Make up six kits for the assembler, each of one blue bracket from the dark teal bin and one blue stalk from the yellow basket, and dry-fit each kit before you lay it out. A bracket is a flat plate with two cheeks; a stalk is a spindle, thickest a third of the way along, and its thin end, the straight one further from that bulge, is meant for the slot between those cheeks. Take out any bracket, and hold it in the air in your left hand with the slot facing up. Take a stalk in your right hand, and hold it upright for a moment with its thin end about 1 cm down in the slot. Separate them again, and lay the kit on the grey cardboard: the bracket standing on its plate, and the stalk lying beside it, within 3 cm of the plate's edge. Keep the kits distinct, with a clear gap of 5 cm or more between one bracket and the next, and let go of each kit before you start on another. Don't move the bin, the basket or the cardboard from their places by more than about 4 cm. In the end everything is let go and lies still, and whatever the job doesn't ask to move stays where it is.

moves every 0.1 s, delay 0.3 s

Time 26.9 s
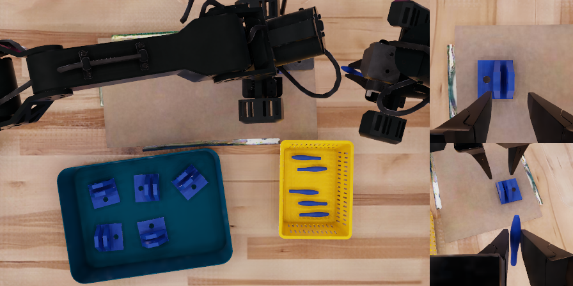C592 R544683268447583516519493598007 L519697272535594502505500400030

R489523505514460481494 L456495445498477501500
R489523505511458482494 L456502444499476501500
R490524505509458483494 L455502444499476500500
R490523505507457484494 L459502450499478499500
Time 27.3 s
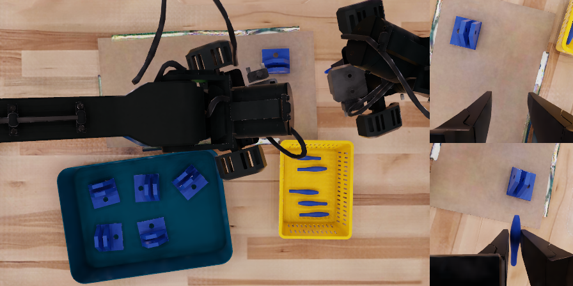C592 R542692270461591511468475592007 L505686253533594510531500405030

R489523504506456484494 L463501454500480499500
R489522504503458485494 L477500472500487500500
R490523503501459486494 L488500487500494500500
R492518504500467489494 L497500498
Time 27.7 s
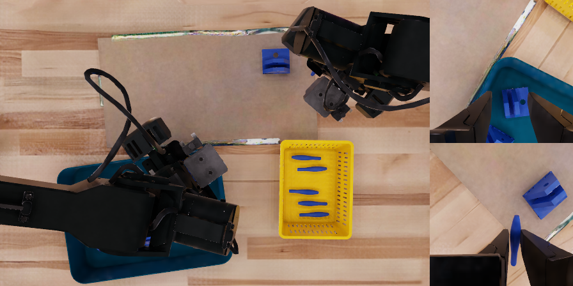C592 R539701273479598505418480554007 L489686232528594520559500419030

R493515502499474492494
R496511501499486496494
R499509501499493498494
R500506500
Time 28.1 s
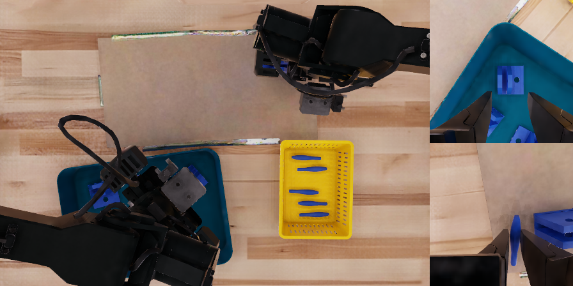C592 R536709275495600499400495505007 L484686226527593523566500425030

R500504500
R500502500500500500514
R500500500500500500505
hold
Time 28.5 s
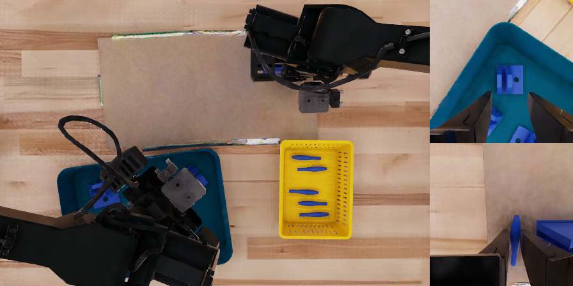C592 R535712276499600498400499497007 L484686226527593523566500425030

hold
hold
hold
hold
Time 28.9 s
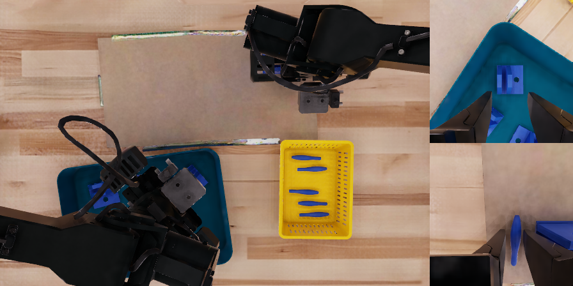C592 R535712276498600499400498496012 L484686226527593523566500425030

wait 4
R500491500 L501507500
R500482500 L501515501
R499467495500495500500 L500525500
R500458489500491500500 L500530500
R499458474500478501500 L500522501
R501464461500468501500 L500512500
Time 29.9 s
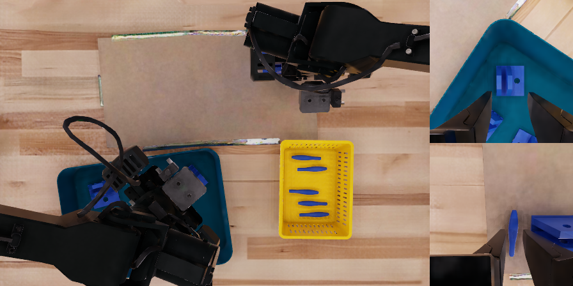C592 R535707276498600499400498496012 L484690226527593523566500425030

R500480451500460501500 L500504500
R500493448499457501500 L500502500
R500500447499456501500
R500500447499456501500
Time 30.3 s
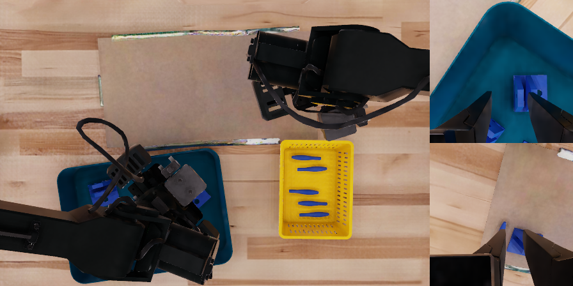C592 R535692265499600498407498463012 L484697226527593523566500425030

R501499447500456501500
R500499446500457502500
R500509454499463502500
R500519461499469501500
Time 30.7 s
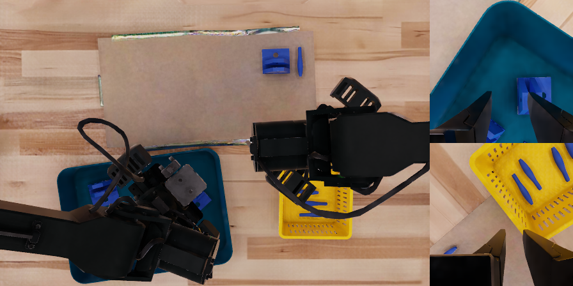C592 R534691244500600496445497416012 L484697226527593523566500425030

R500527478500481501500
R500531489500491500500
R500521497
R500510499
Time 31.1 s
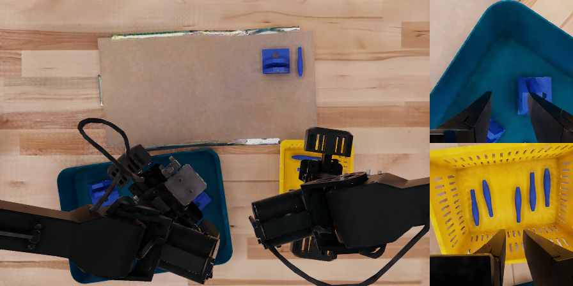C592 R534696227500600495491495401012 L484698226527593523566500425030

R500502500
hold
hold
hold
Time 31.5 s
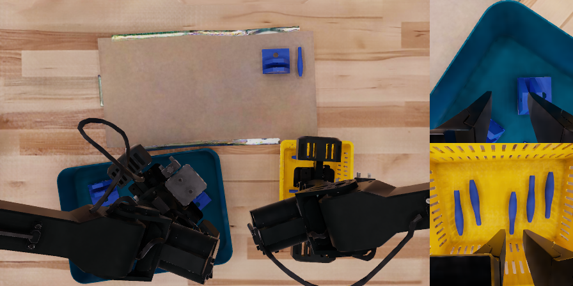C592 R533703226500600495495495400012 L484698226527593523566500425030

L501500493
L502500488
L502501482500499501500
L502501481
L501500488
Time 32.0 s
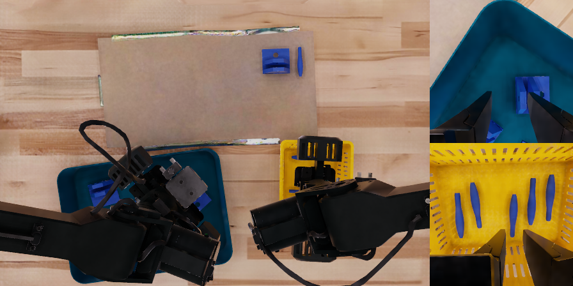C592 R534703226501600495495495400012 L485698225527593523566500425030

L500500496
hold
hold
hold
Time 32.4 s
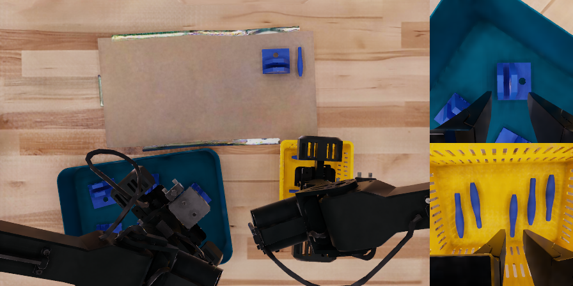C592 R534703226501600495495495400012 L485698219526594523567500425030

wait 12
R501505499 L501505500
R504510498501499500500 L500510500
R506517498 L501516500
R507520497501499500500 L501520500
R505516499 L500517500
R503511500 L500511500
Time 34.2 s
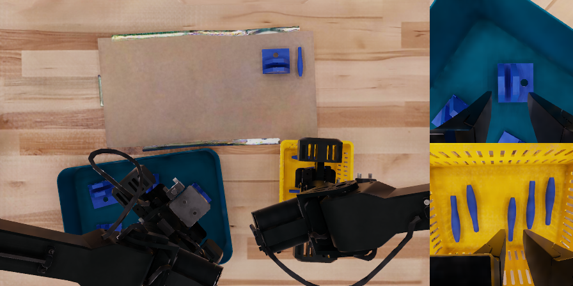C592 R534706225500600495497495400012 L485700219526594524567500425030

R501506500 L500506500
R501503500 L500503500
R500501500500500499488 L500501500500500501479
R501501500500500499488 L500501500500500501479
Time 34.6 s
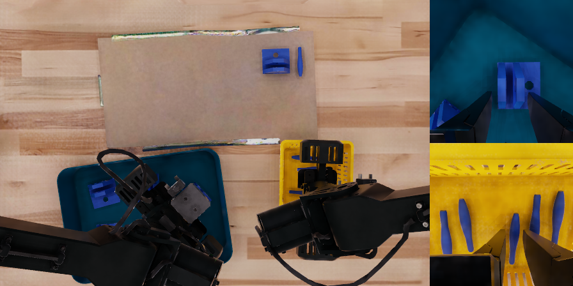C592 R536711225500600496497496400012 L485706219526594524567500426030

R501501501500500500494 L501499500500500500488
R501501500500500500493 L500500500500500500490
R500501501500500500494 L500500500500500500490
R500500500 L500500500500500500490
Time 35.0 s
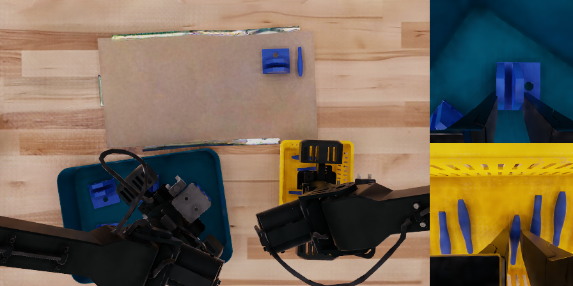C592 R536711225501600496497496400007 L485706219525594524567501426020

L500500499
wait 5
R500493500 L500499500
R500485500 L500497500
R499463500 L500479501
R500446500500501500494 L501461502500501500490
R498436501500505502494 L506447514500512500490
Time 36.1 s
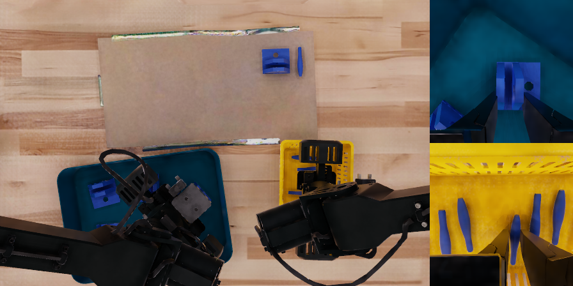C592 R536710225500600496497496400007 L485706219525594524567501426020

R498435502500508504494 L511443525499523501490
R494437503499515508494 L515445535500532500490
R492440505498521510494 L516448536501535499490
R489460507496530514494 L516469537502535498490
